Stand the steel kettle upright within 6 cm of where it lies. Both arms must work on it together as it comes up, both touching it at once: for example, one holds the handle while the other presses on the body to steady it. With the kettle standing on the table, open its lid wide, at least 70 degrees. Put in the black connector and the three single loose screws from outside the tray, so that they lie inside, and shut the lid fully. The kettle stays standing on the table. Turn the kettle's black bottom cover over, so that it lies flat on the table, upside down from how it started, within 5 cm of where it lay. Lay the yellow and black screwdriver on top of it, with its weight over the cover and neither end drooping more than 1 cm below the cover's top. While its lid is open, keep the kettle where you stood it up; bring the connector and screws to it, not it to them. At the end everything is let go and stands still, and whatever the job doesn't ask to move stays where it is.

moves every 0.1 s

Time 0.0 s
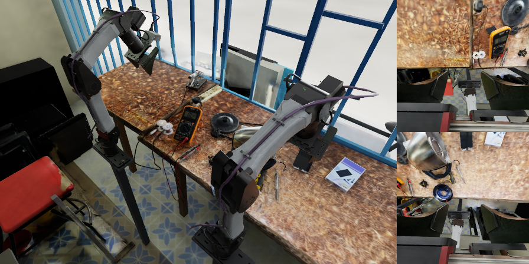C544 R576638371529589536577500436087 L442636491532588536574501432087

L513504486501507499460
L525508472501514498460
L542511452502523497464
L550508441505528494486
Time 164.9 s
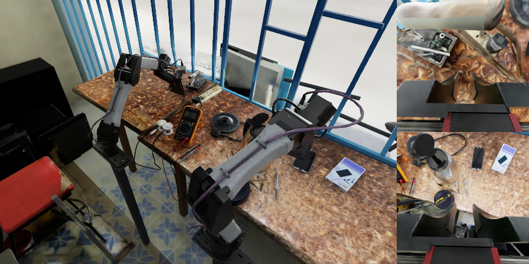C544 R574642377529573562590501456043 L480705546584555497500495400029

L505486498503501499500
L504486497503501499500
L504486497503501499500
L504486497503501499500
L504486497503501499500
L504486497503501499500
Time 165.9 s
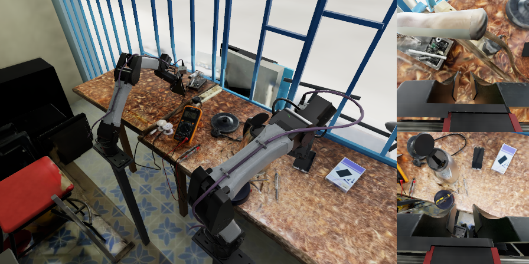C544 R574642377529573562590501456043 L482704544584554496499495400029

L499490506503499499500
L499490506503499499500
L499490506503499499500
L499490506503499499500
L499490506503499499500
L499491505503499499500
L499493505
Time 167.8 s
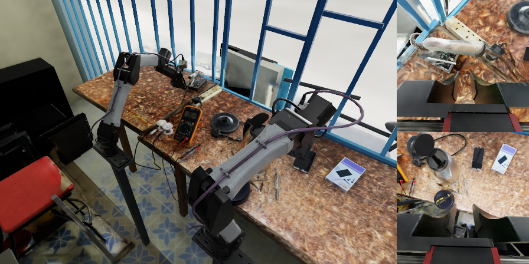C544 R574642377529573562590501456043 L484696548586552501499503400029

L496532499494500503500
L496533499494500503500
L496534499494500503500
L496534499495500503500
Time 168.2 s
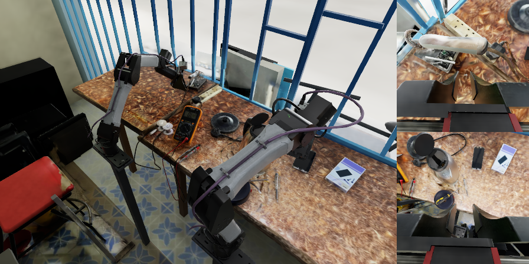C544 R574642377529573562590501456043 L484698548585552500499502400029

L496534499495500503500
L496534500496500502500
L496536500496500502500
L496538499496500502500
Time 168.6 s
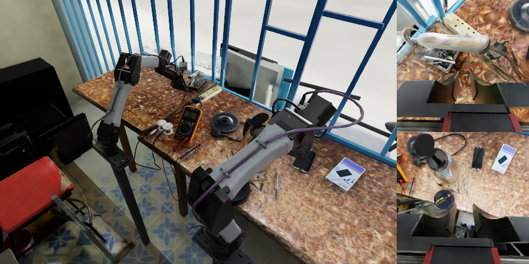C544 R574642377529573562590501456043 L484699548585552500499502400029

L496539499495500503500
L496540498495500503500
L496539499495500503500
L496535499496500502500
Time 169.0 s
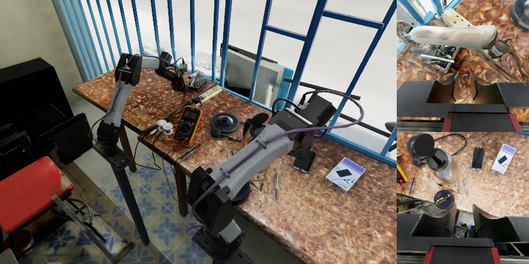C544 R574642377529573562590501456043 L484702548585552500499501400029

L496533499496500502500
L496532499496500502500
L496531498496500502500
L496531498496500502500
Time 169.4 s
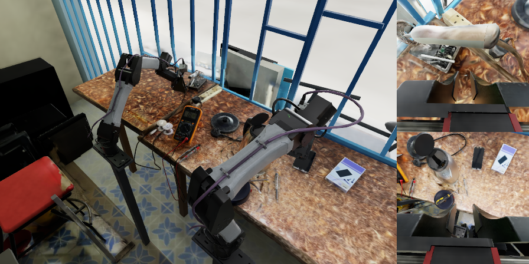C544 R574642377529573562590501456043 L484703548585552500499502400029

L496531498495500503500
L496530498495500503500
L496530498495500503500
L496529498496500502500
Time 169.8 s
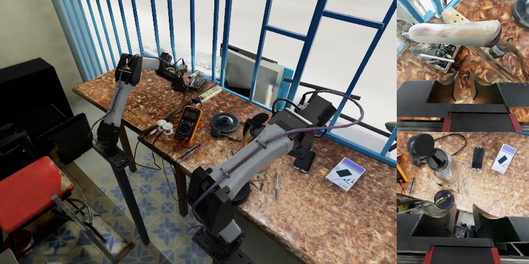C544 R574642377529573562590501456043 L484703548585552500499501400029

L496529498496500502500
L496529498496500502500
L496529498495500503500
L496529498495500503500
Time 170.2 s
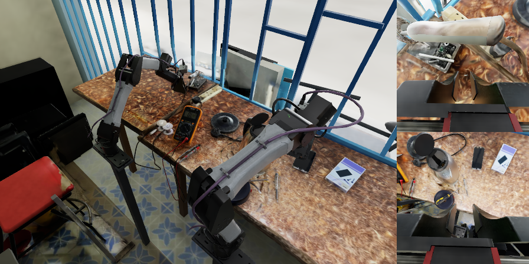C544 R574642377529573562590501456043 L484704548585552500499501400029

L496526498496500502500
L500500500500500500500
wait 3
L498501500
L496501499
L496501498
L494501498
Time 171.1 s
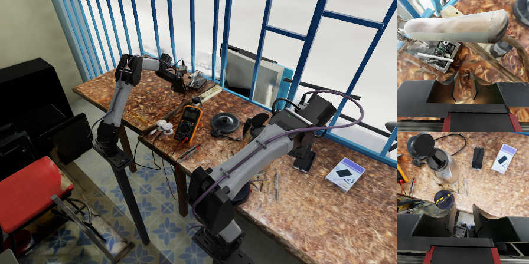C544 R574642377529573562590501456043 L484705548585552500499501400029

L494501498
L495501498
L495501498
L495501498
L495501498
L495501498
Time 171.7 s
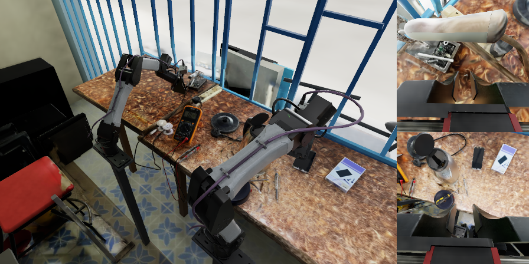C544 R574642377529573562590501456043 L484705548586552500499501400029

L495501498
L495501498
L496501499
L498501499
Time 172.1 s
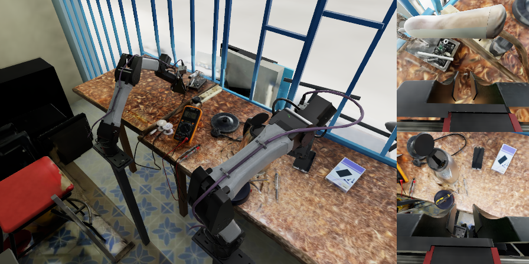C544 R574642377529573562590501456043 L483705548586551500499501400029

hold
hold
hold
hold
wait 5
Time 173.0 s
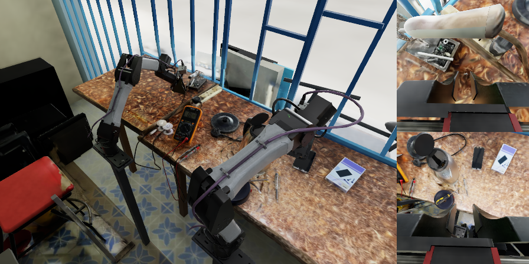C544 R574642377529573562590501456043 L483705548586551499498502400029

hold
L498500500499500501470
L498500500499500501470
L498500502501499500486
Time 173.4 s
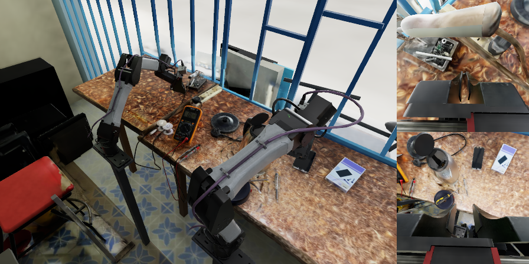C544 R574642377529573562590501456043 L483705547586552498498501400009

L499500503501499500491
L499500503500499500491
L499500503501499500491
L500500502
L500500502
L500500502
L500500502
L500500502
L500500502
hold
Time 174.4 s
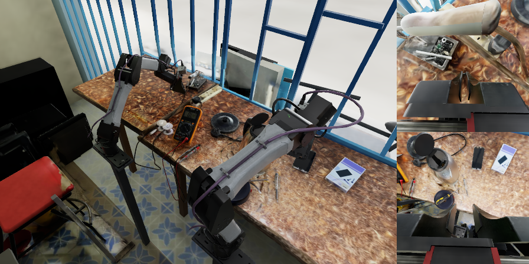C544 R574642377529573562590501456043 L482705547585552499498501400009

L500500502
L500500502
L500500502
L500500502
L500500502
L500500502
L500500502
L501500502
hold
L500500502
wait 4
L497493498499501500491
L493486494499503500491
L486473494499503500491
L481458495
L472443496501503498491
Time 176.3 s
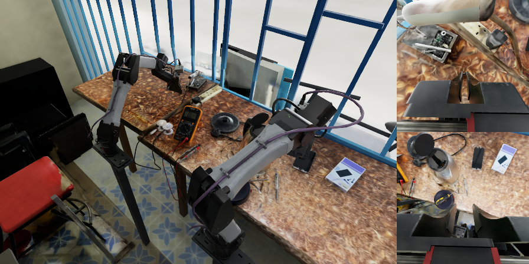C544 R574642377529573562590501456043 L476702546584554498499498400009

L466432497502503497491
L463428481499499496491
L464430463494496496491
L473431447495493496491
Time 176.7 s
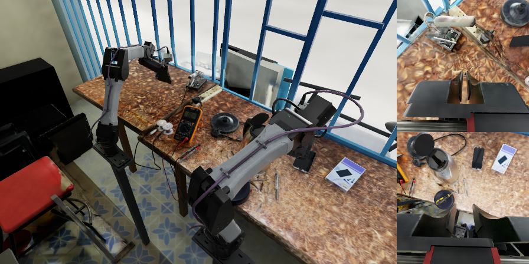C544 R574642377529573562590501456043 L462684544583555504506499400009

L481431444498491496491
L502437435499491496491
L519442433500491496491
L537455433500491496491
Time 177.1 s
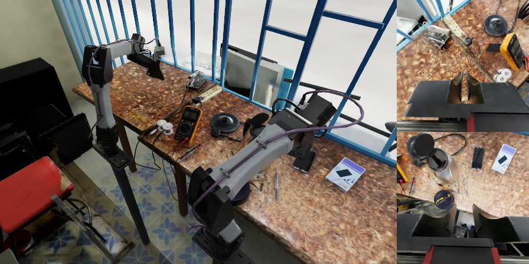C544 R574642377529573562590501456043 L458665521583555513516498401009

L551464433500492495491
L554471437500491495491
L552472442501488495491
L552469445502487495491
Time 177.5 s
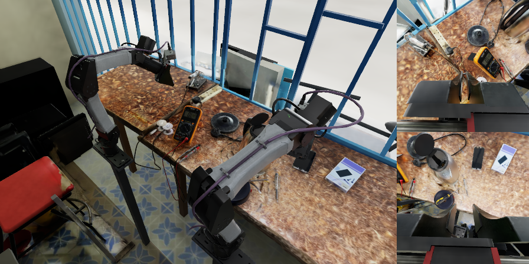C544 R574642377529573562590501456043 L474658495582555516520498402009

L551467446502486495491
L552462447503485493491
L553460448503484492491
L557475449502485493491
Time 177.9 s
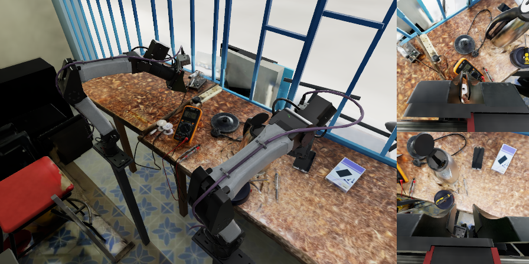C544 R574642377529573562590501456043 L490652472581555521525500403010

L562485451502486494491
L566486452503487493491
L568486450503489491491
L567480447504490489491
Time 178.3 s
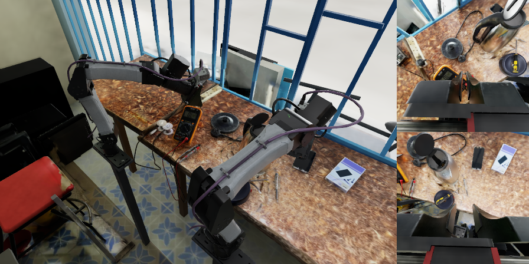C544 R574642377529573562590501456043 L508655451578556526529504404010

L567475445503491486491
L567476443503491487491
L564482441503492489491
L563487439503493491491
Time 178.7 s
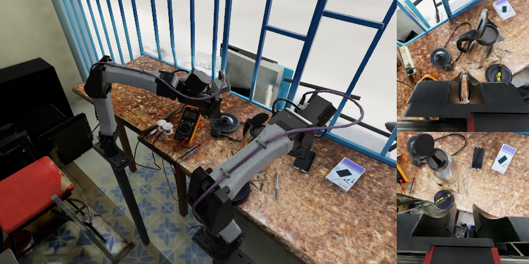C544 R574642377529573562590501456043 L527653431581551530532506405010

L560491438502493492491
L560500452502494493491
L559509467501495495491
L557517494501496496491
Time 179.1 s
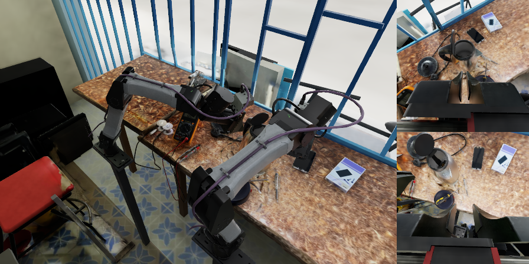C544 R574642377529573562590501456043 L546654415583545533534506406009

L558519512500498496491
L551520519500499496491
L549519519500500495491
L541518508500503495491
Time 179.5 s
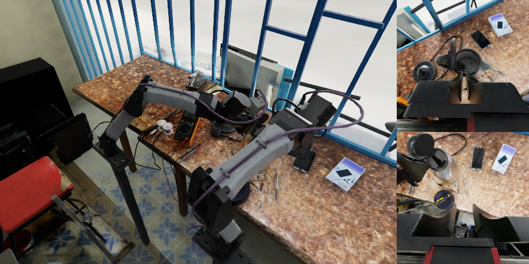C544 R574642377529573562590501456043 L559664424580546538540507408009

L536518498500505495491
L532518494500505495491
L532516495500505495491
L526509496500504495491
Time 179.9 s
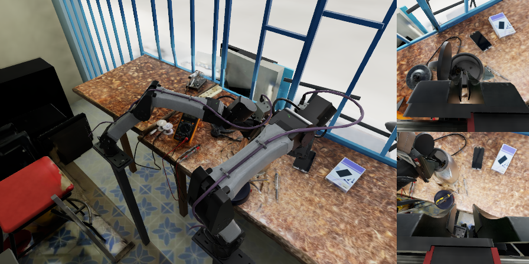C544 R574642377529573562590501456043 L565669425581545537539506408010

L519507495500504496491
L514505493500504497491
L513505491500504497491
L511493492499503495491
L509480494497501492491
L509481494497501492491
L509481494498501493491
L509482494498501493491
L509482494498501493491
L509481494498501493491
L509481494498501493491
L509481494498501493491
L509481494498501493491
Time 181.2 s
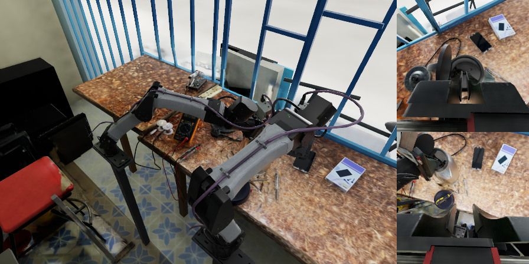C544 R574642377529573562590501456043 L566670425582544537539505408010

L509482494498501493491
L509484494498501493491
L507489494498501495491
L506493495498501496491
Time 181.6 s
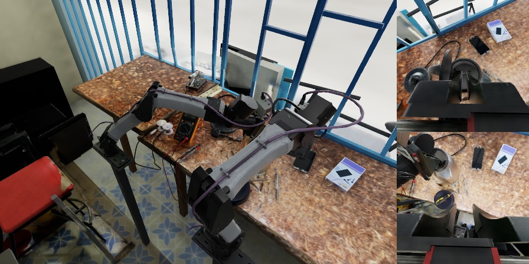C544 R574642377529573562590501456043 L567667425583542537539504408010

L505493495499501496491
L505494495499501497491
L505494495499502497491
L505494495499502497491
L505494495499501497491
L505494495499501497491
L505495495499502497491
L504495495499502497491
L504496495499501497491
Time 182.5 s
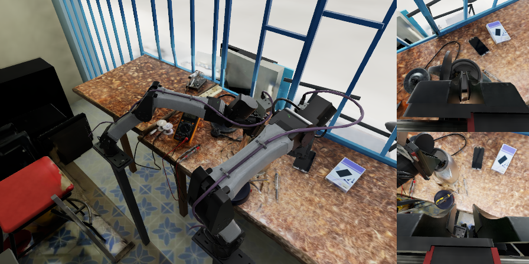C544 R574642377529573562590501456043 L567666425583541537539503408010

L504496495499502497491
L504496495499502498491
L504497495
L503497495
L504497495
L501500498500501499514
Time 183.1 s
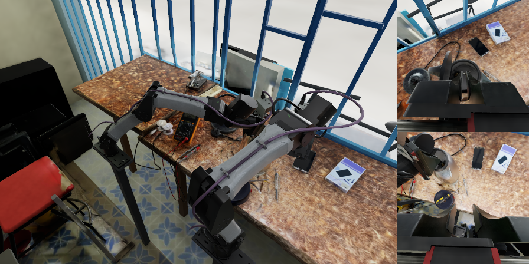C544 R574642377529573562590501456043 L568666425584541537539503408010

L499502500500500500509
L499502500500500500507
L499502500
L496494499
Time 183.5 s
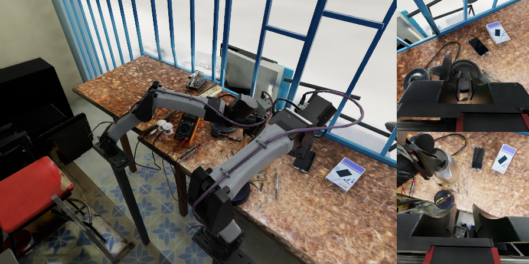C544 R574642377529573562590501456043 L568666425584541537539503408019

L492485497
L487473496
L481460494
L469452491500506499500
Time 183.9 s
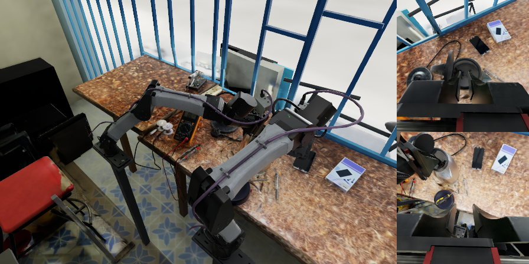C544 R574642377529573562590501456043 L565663425583542537539504408019

L459447491499510497500
L451456495499515497500
L453466499499519496500
L471483515500516496500
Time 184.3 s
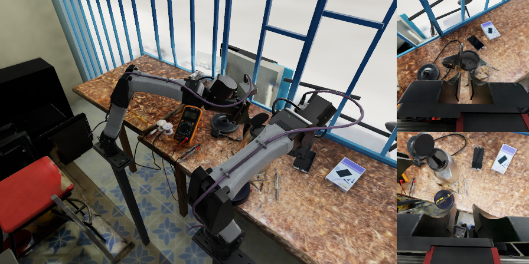C544 R574642377529573562590501456043 L548650426587542527529500404019

L488494535501511497500
L508501542501507497500
L517506537502507499500
L528507516502508499500
